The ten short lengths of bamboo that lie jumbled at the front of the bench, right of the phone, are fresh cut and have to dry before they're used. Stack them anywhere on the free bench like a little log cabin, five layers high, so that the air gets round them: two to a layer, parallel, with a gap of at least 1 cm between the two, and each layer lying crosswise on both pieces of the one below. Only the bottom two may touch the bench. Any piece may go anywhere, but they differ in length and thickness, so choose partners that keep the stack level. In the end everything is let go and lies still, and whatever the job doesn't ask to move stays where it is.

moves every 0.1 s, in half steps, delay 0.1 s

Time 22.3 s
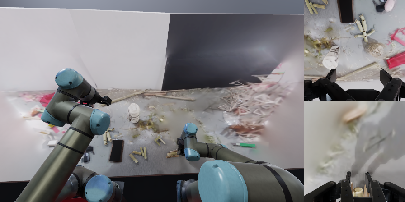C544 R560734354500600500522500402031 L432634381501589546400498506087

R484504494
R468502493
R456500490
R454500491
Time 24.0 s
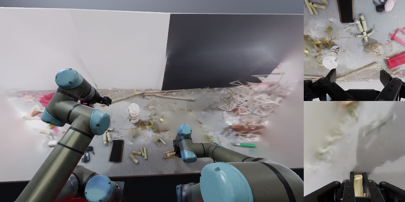C544 R552732352500600500522500402018 L432634381501589546400498506087

R480456524500486500490
R453460555500468500490
R436460575498454501490
R415474597500440503490
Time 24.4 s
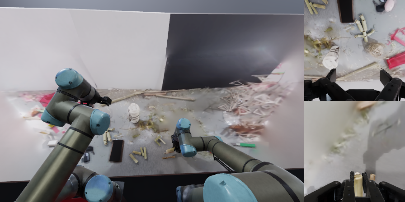C544 R545724361500600500537500407018 L432634381501589546400498506087

R411488602498434504490
R427506581500448503490
R449512556498464501490
R478510521500484500490
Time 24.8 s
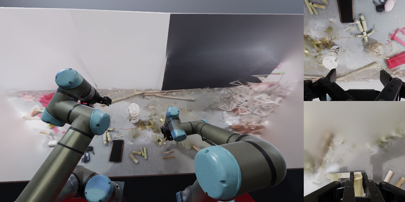C544 R532724376498600499565500424018 L432634381501589546400498506087

R490504510500492500490
hold
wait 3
R498514497
R496526498
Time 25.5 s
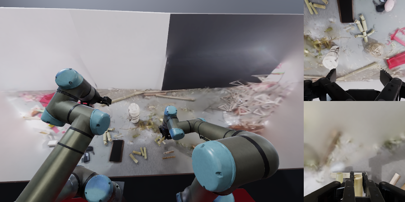C544 R531724378498600499567500426018 L432634381501589546400498506087

R498536497
R499532498
R499524498
R499516498
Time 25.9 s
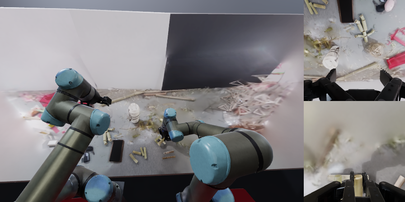C544 R531730377498600499567500426018 L432634381501589546400498506087

R499510498500500500514
R499506498500500500508
R500502500500500500508
hold
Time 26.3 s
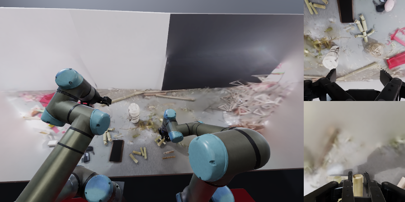C544 R531731377498600499567500426026 L432634381501589546400498506087

hold
hold
R500484500
R500468500
R507456483500510500500
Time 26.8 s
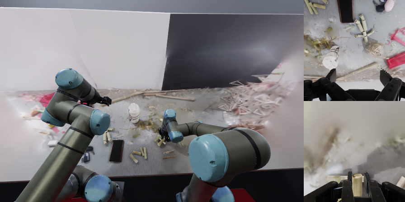C544 R531729377498600498567500426026 L432634381501589546400498506087

R513458464500520500500
R531474416500548497500
R544490386502568496500
R543510388502566496500
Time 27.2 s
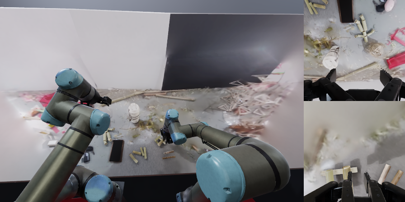C544 R534724367499600499553499415026 L432634381501589546400498506087

R533520418502550499500
R518516463500524500500
R510506486500510500500
R501498504
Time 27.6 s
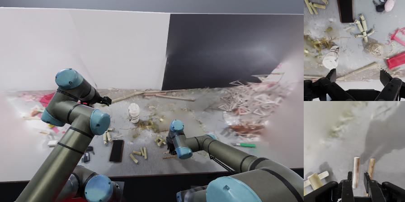C544 R539727353500600499528499404026 L432634381501589546400498506087

hold
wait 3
R500516503502506499500
R498534501502512499500
R499540498500510500500
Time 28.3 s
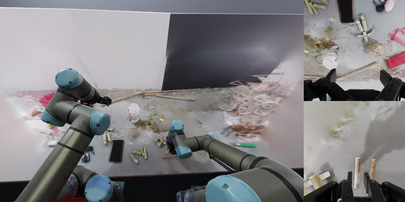C544 R539729354500600500524500403026 L432634381501589546400498506087

R498530497
R499522498
R500522497
R500516497
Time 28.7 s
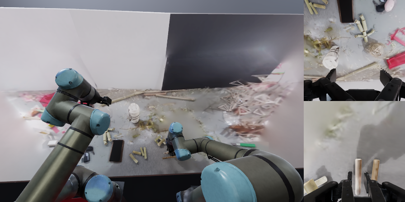C544 R539734354500600500523500403026 L432634381501589546400498506087

R500512497
R500504500500500500474
R500502497500500500474
R502500499500500500475
